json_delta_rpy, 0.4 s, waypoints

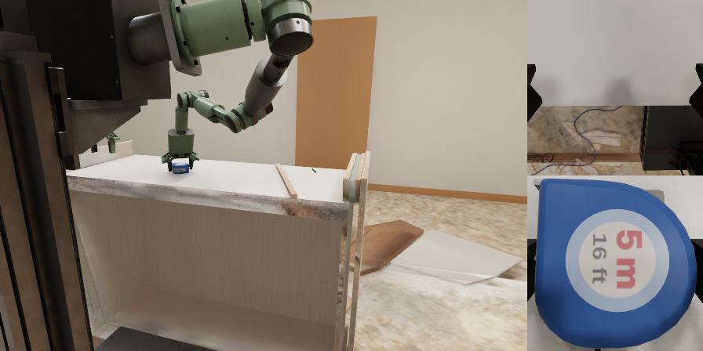R 531 171 15, 38 32 -86, 65 -76 1, 74. L 406 446 89, 0 -3 -100, 2 -100 3, 75. Camera -641 -582 335, 92 30 -25, 31 -95 0

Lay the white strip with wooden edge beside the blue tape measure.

{"right": {"position": {"x": -2.3, "y": -4.6, "z": 48.8}, "rotation": {"roll": -0.1, "pitch": 0.0, "yaw": -0.4}, "grip": 0.93}, "left": {"position": {"x": 1.5, "y": -1.8, "z": 0.1}}}
